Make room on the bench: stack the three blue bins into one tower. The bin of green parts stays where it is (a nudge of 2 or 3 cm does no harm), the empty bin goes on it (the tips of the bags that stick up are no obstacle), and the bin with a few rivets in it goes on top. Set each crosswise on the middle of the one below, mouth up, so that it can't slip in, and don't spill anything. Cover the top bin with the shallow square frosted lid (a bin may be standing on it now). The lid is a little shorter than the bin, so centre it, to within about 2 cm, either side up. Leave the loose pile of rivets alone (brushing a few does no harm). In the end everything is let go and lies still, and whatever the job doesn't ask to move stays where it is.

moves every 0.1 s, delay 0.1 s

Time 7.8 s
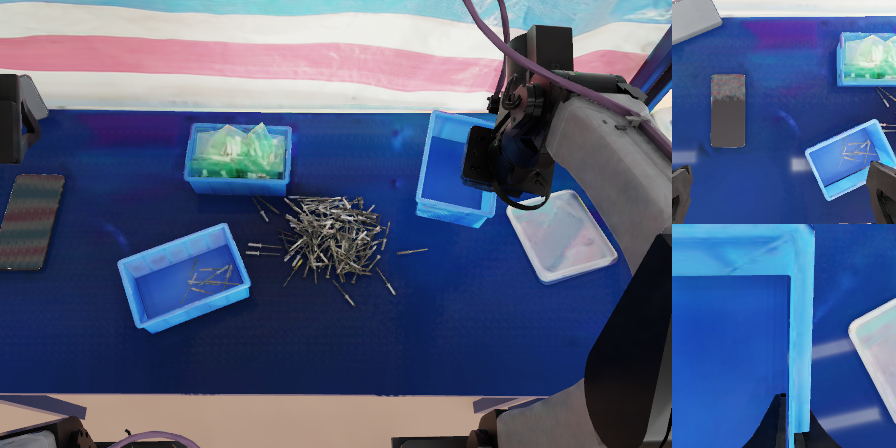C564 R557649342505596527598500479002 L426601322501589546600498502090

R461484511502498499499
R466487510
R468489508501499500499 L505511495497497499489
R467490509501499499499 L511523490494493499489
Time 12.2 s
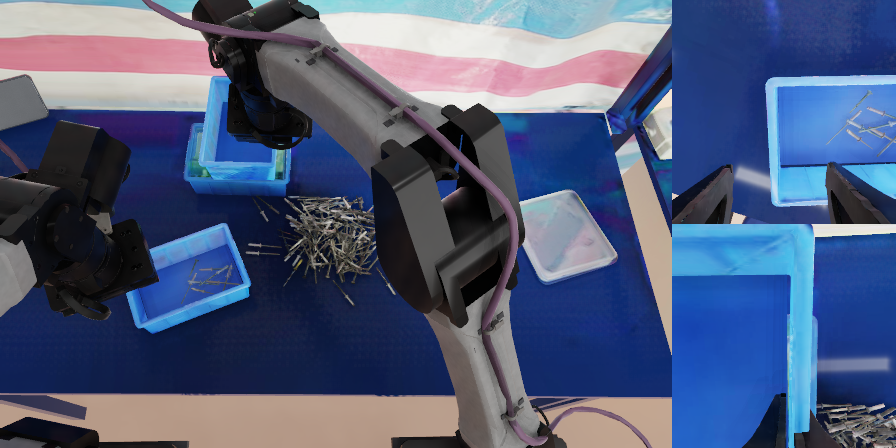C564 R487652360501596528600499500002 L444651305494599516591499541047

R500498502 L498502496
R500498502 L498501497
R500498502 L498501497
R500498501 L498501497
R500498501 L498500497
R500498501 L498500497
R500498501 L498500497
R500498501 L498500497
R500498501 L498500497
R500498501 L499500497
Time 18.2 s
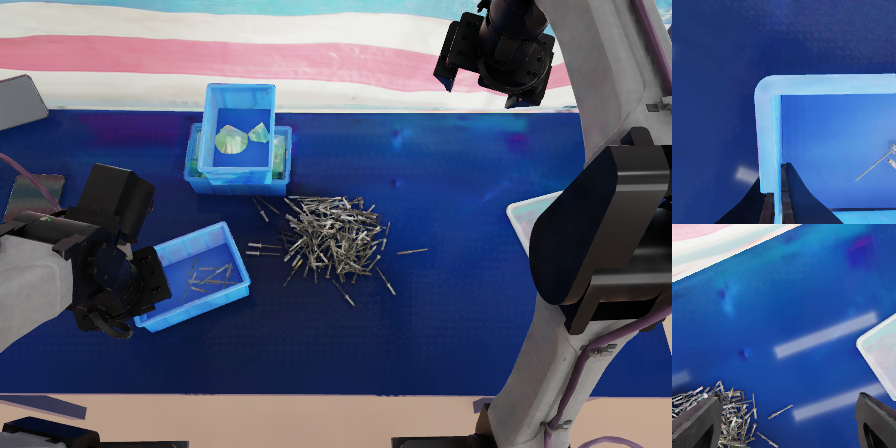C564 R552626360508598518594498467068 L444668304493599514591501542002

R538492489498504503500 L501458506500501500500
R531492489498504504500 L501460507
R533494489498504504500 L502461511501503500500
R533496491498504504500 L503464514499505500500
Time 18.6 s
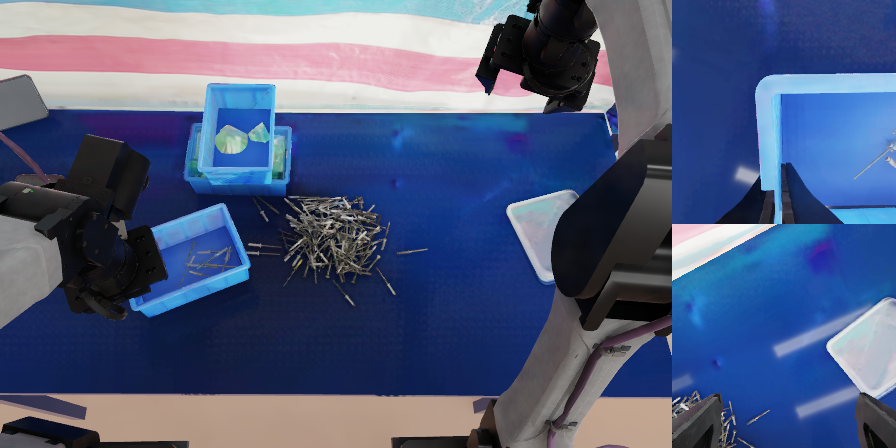C564 R564626358508598516592498461068 L445658307493599515591500542001

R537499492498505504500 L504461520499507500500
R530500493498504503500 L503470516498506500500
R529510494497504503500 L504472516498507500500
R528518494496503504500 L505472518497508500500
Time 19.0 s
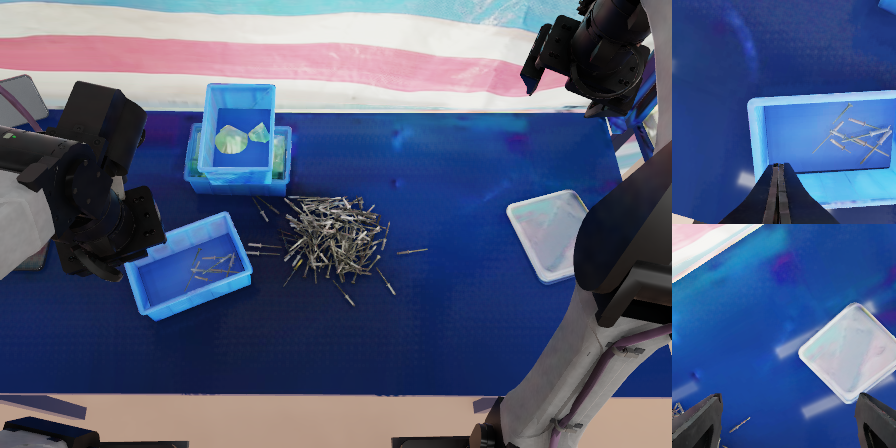C564 R576625357509598516590499455068 L446648315493598517592500538000

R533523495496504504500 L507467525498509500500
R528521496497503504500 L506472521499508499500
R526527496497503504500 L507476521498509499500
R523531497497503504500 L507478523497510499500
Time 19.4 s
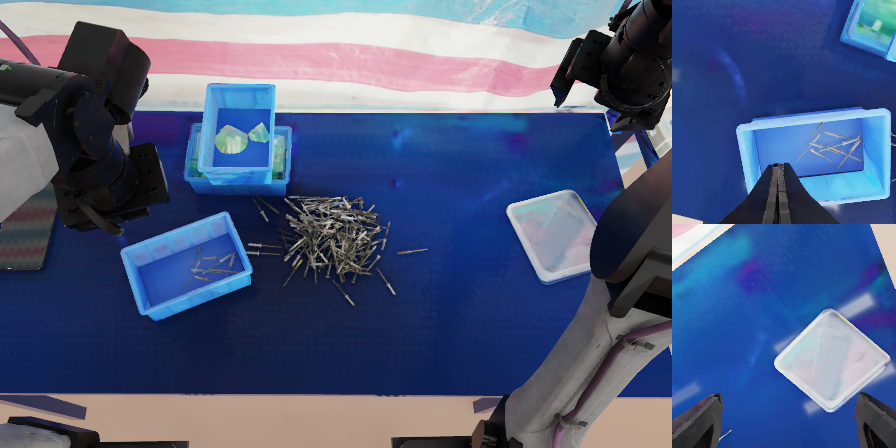C564 R587630356509599513587499451068 L448639323493598517595501532000

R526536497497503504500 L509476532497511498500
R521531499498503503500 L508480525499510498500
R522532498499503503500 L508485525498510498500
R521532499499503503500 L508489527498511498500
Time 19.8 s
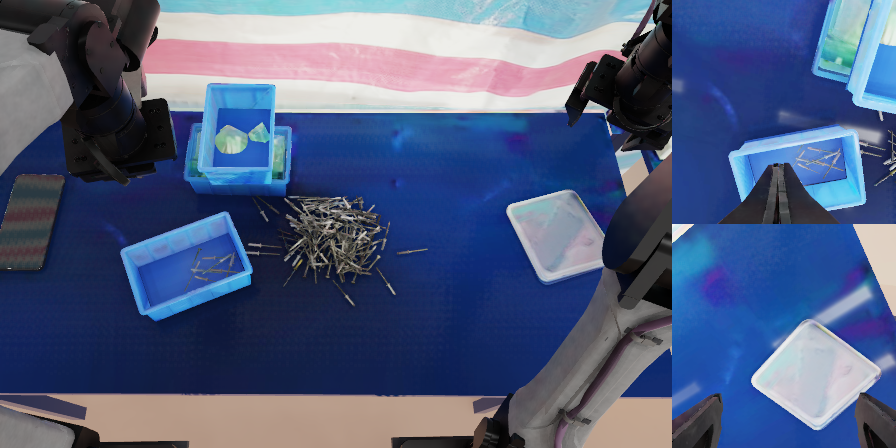C564 R595639355508599510585498448068 L450634333494598517597502524000

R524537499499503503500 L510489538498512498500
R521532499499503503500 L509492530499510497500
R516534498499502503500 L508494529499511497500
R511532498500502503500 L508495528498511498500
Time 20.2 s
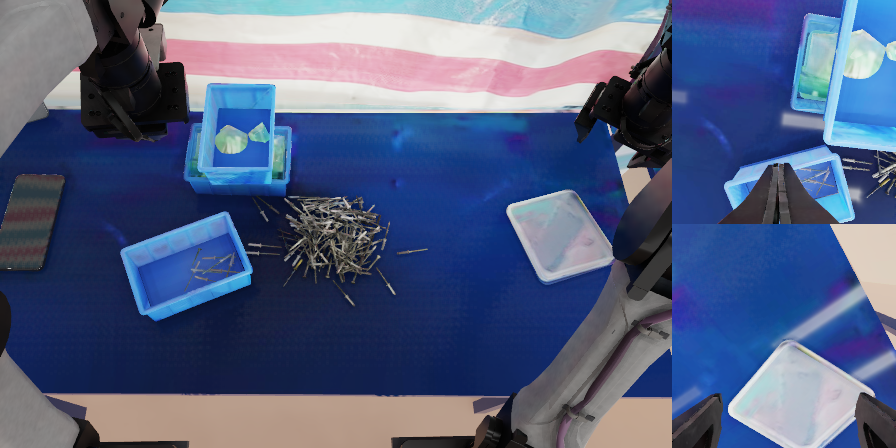C564 R602648355509599508583498445068 L453632345495598517599502515000

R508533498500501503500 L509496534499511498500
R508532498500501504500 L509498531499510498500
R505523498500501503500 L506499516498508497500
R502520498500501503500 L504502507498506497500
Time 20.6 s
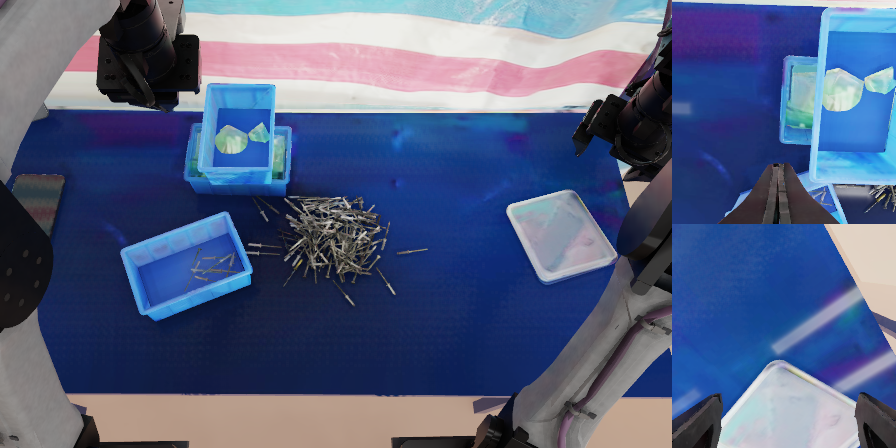C564 R605656354509599508583497444068 L456632355496599517600503507000

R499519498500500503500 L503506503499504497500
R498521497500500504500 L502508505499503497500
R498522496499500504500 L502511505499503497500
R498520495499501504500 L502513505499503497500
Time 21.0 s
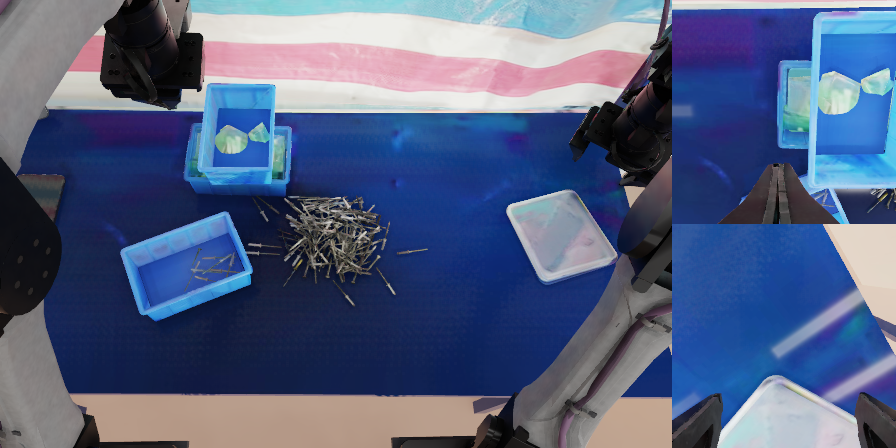C564 R606660355509599509583498444068 L456633356497599516600502503000

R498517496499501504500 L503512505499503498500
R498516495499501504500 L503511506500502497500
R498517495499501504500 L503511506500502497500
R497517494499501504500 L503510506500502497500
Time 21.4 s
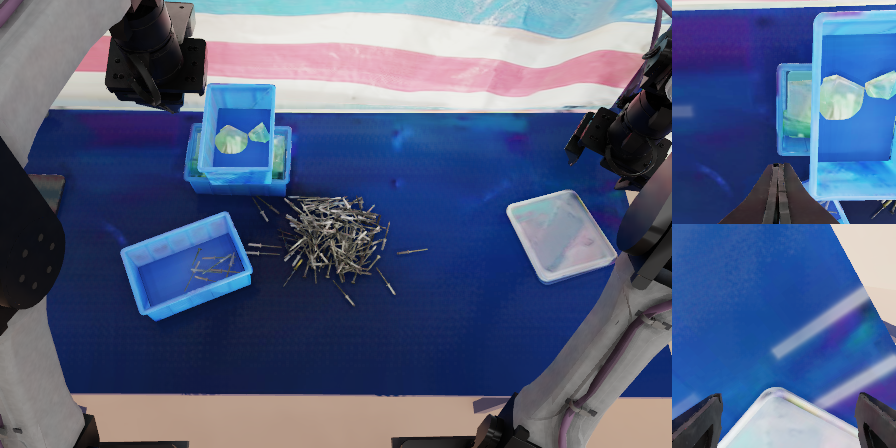C564 R606664355509599509583498444068 L456636357497599515600503502000

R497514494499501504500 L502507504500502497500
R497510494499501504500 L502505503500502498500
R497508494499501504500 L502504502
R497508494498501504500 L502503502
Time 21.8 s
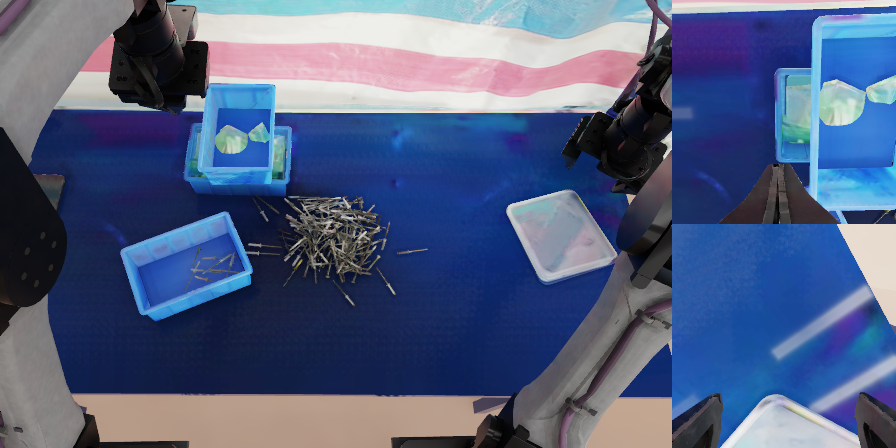C564 R606666355509599510583498444068 L456637358497599516600502501000

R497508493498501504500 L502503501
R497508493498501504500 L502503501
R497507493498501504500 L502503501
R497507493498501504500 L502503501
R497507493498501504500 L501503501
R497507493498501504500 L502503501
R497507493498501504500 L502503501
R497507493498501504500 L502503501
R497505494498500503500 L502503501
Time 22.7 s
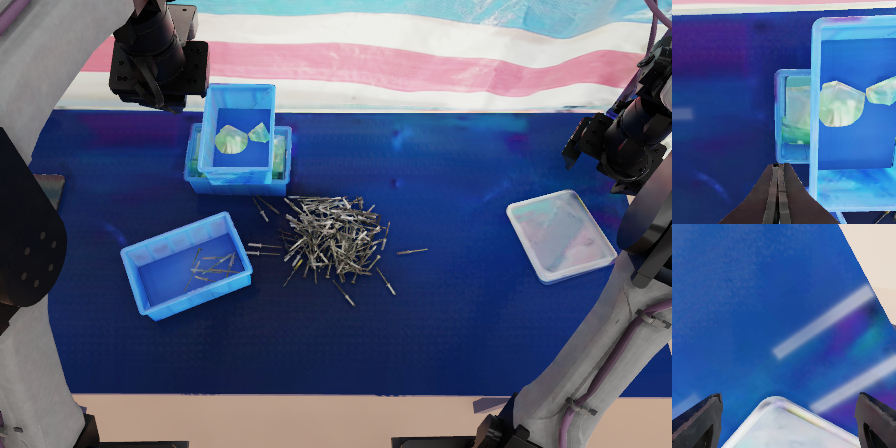C564 R606666355508599509582498444068 L456637358497599516600502501000

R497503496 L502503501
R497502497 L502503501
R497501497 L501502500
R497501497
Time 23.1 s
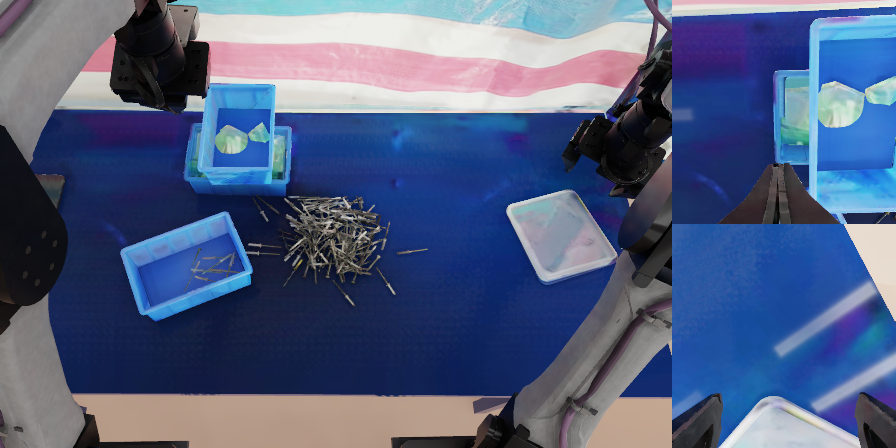C564 R606667355507599509582499443068 L457638359498599516600502500000

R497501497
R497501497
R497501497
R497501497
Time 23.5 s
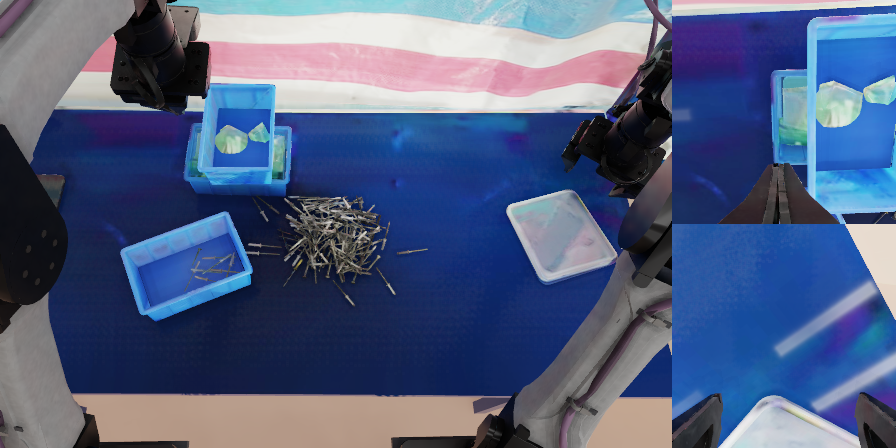C564 R606667354507599509582499443068 L457638359499599515600501500000

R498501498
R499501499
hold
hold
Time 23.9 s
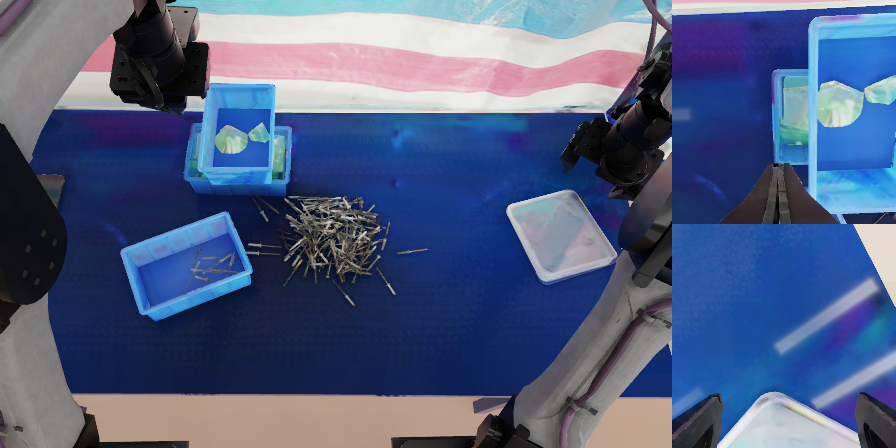C564 R605667354506599508582499443068 L457638359499599515600501500000

L501488492501505499514
L503477484502510498507
L505478472504517497507
L507478464508522496500
L508483461509525495507
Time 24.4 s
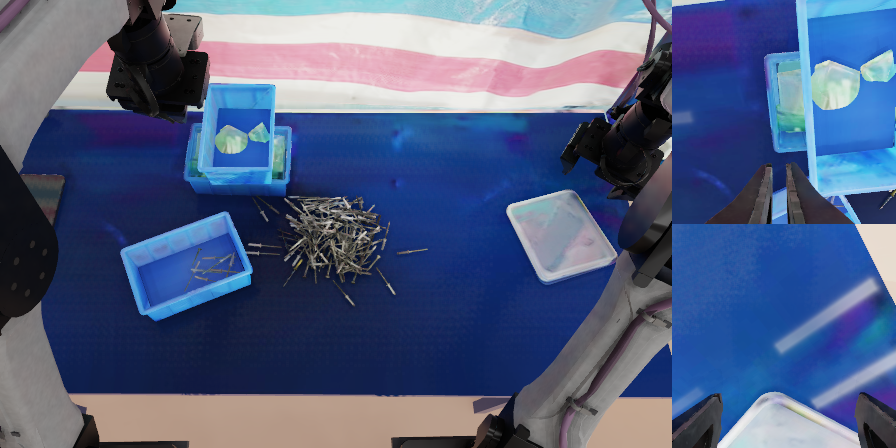C564 R605668354506600508583499443068 L457638353502599514600500491008

L510486466511527495505
L512490471512528494508
L513493471512529494506
L514493471512529494509
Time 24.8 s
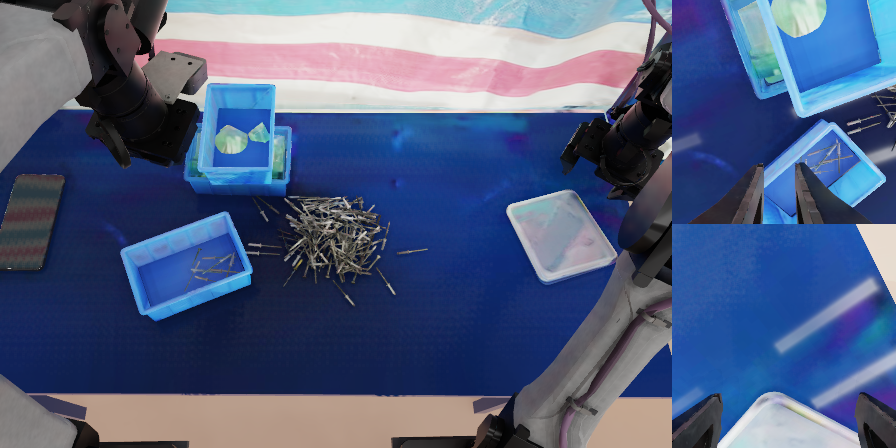C564 R605668354506600508583499444068 L458637338510598516594496467017

L514492471512529494506
L514492471512529494508
L514493469512529494506
L514493468511530494509
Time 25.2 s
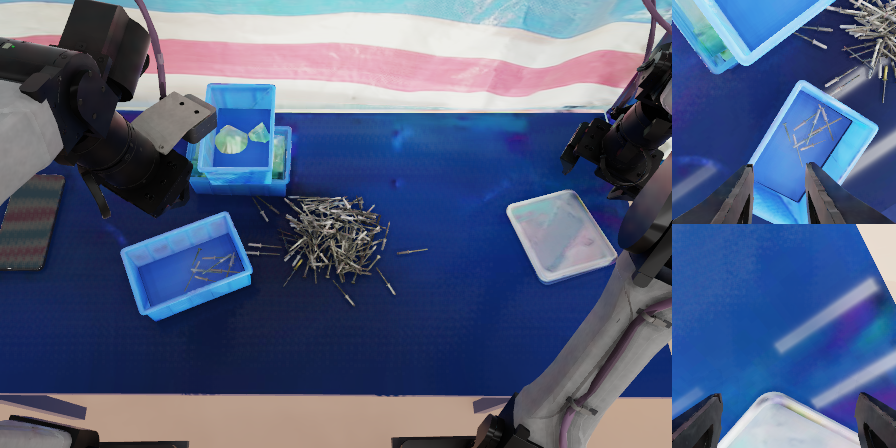C564 R605668354506600508583499444068 L460638326519596518582494443028

L514494467511530494506
L514494467510530493508
L514496465510529493505
L513504470509526494507
